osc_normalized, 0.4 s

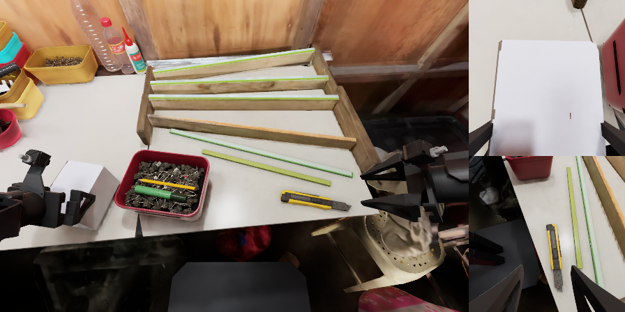R 368 -228 169, 20 68 -70, 96 -29 -1, 53. L 386 389 84, 54 -6 -84, -14 -99 -2, 85. Base. Camera 219 25 535, 52 0 -85, 0 -100 0

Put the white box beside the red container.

[0.000, 0.000, 0.000, 0.000, 0.000, 0.000, -0.07, 0.011, -0.096, -0.075, -0.023, -0.020, -0.024, -0.46, 0.000, 0.000, 0.000]
